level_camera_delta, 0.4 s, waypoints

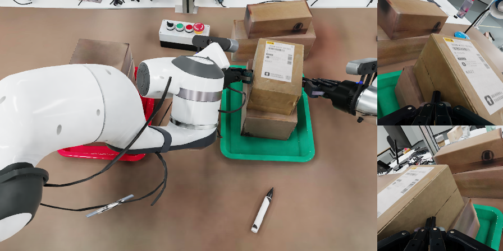R 301 696 528, -60 43 67, 79 40 46, 1. L 164 694 552, 74 50 44, 66 -47 -58, 0. Camera 860, 0 87 49, 100 0 0

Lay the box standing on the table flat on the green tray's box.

R534477493500499501499 L451489501498501499501
